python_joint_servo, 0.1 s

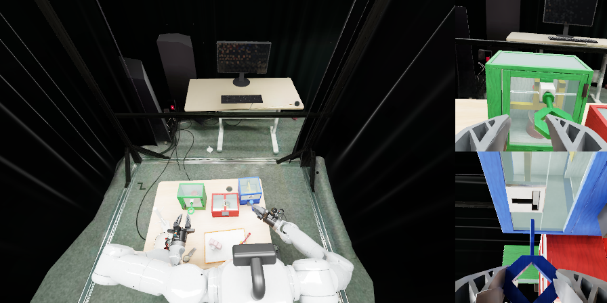R joints -80 -46 37 -75 121 16 40, 423 -94 120, 64 77 0, 0 0 -100, 40. L joints -4 -15 78 -117 -50 -59 58, 364 322 191, 98 -6 -17, -5 -100 6, 29. Camera -57 72 1274, 64 -1 -77, -3 -100 -1
right.servo_j([-1.391, -0.810, 0.651, -1.302, 2.107, 0.282, 0.703])
right.gripper.move(0.040)
left.servo_j([-0.067, -0.265, 1.370, -2.039, -0.874, -1.037, 1.012])
left.gripper.move(0.029)

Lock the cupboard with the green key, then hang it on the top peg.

right.gripper.move(0.000)
left.servo_j([0.150, -0.257, 1.156, -2.008, -0.791, -1.037, 1.069])
left.gripper.move(0.043)
